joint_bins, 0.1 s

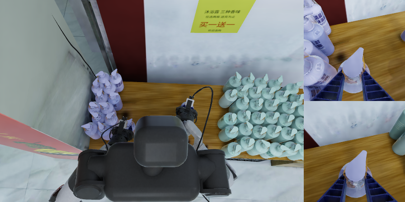R joints -2 -24 33 -118 25 71 -30, 390 -224 196, 75 -22 -63, -27 -96 1, 33. L joints 23 35 -37 -133 -22 43 52, 274 137 197, 75 -22 -63, -29 -96 -1, 32. Camera -40 3 1474, 34 -1 -94, -1 -100 0

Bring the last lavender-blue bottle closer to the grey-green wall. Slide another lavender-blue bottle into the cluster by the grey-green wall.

126 128 133 128 128 126 125 0 138 129 130 126 121 122 125 0
